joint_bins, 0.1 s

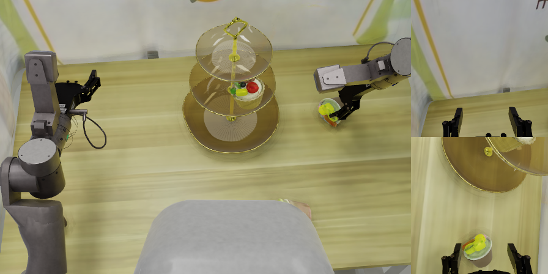R joints 58 48 -47 -65 -8 -5 75, 568 -302 122, 29 37 -88, 93 9 35, 70. L joints -11 10 0 -116 -11 52 -3, 577 241 242, 95 -12 -28, -12 -99 2, 70. Camera -79 27 1047, 52 -4 -85, -7 -100 0

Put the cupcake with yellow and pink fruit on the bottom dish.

138 127 112 136 127 118 126 254 128 128 128 128 128 128 128 255
